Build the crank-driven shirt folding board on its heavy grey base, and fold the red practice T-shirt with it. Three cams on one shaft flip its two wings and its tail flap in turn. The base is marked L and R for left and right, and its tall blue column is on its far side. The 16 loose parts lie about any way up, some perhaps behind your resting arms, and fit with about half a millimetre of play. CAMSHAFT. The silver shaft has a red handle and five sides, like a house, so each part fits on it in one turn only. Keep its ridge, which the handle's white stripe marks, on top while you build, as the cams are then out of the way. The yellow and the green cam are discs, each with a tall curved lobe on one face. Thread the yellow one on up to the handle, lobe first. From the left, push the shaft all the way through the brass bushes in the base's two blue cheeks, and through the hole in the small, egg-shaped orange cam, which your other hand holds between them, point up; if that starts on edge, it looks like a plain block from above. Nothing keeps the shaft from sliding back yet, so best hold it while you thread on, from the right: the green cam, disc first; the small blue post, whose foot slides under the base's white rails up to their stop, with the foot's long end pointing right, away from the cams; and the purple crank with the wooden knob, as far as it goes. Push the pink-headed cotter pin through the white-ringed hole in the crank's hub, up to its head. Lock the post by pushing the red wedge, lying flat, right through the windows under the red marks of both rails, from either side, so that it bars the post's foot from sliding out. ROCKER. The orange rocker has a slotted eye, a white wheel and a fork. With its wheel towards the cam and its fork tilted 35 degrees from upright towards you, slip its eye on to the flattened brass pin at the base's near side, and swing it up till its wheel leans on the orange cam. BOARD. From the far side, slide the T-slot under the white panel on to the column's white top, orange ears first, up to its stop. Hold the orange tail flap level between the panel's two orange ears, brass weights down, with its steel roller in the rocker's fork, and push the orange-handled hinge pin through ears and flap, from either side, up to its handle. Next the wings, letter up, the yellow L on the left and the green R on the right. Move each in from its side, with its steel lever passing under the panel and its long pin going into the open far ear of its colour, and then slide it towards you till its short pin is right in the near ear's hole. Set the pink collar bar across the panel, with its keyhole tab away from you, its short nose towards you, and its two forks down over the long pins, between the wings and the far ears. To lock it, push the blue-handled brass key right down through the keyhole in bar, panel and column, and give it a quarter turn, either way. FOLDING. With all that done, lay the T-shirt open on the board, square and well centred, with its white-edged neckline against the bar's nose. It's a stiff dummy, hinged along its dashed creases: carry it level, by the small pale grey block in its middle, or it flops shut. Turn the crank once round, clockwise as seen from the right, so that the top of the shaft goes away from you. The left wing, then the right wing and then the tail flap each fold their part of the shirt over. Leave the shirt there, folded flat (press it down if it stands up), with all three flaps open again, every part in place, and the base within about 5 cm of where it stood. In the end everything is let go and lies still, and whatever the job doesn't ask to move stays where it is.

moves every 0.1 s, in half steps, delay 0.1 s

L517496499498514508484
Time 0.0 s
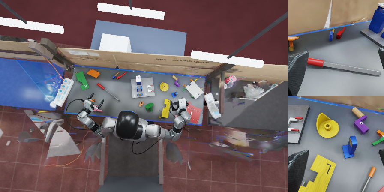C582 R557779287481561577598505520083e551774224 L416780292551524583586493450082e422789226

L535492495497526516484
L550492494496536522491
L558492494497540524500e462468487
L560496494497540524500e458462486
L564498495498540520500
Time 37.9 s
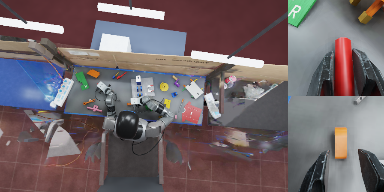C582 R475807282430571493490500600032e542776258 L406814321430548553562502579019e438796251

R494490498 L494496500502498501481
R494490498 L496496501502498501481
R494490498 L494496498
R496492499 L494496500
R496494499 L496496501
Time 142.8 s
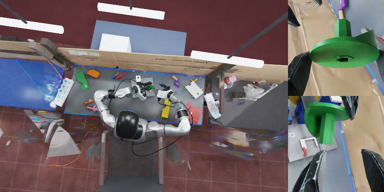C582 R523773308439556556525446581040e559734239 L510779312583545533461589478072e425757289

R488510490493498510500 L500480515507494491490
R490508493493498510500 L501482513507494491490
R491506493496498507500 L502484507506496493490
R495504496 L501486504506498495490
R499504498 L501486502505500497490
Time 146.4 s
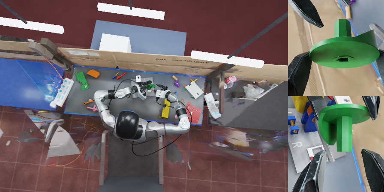C582 R519777309434554552529454584040e559737242 L510777314584541536465591479072e425758289

R501502504 L501496502
L501496502
L501496502
L499496502
L499496502
hold
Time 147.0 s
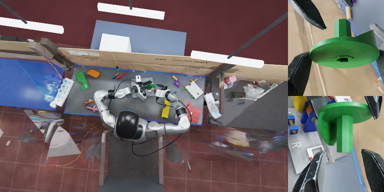C582 R519777309434554552528453584040e559738243 L510777314584540536465591480072e425757289

hold
hold
R492504506498502499500
R487508511
R487510511
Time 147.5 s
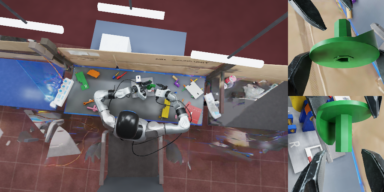C582 R518778310435555553529453584040e559738243 L510777314584540537465592480072e425757289

R490510507
R493506504
R492506506
R491506508
R490508507
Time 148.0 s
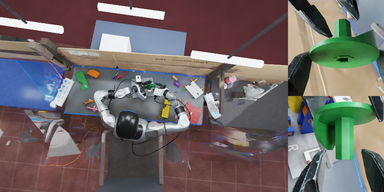C582 R516779312434554552529454584040e559740245 L510777314584540537465592480072e425757289

R494508507
R492506506
R494504505500500500460
R497502503500500500460
R499500502500500500474
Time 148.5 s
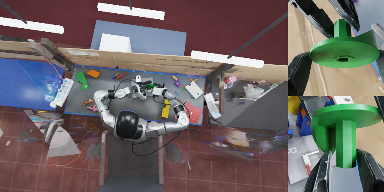C582 R515781313435554553529454584021e559741247 L510777314584540537465591480072e425757289

R498500499500498500480
R500500500500498500480
R500500500500500500480
hold
hold
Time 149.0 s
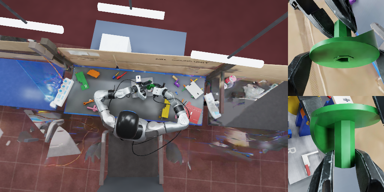C582 R514781313434554552529454584021e559741247 L510777314584540537465591480072e425757289

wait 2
L500500500500500500514
L500502500500500500511
L486496492500500500509
R497500497 L469492485
R497500497 L450484477
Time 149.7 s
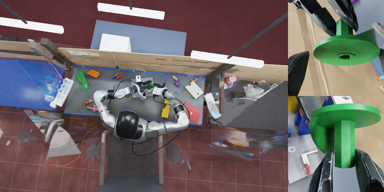C582 R515781313435555553529454584021e559741247 L508775314584539538466592482081e423756288

L445482467
L463478456485498496460
L486478446472492488460
R508472502506496495490 L482494453467486484470
R517442505511492491490 L462516466468484487489
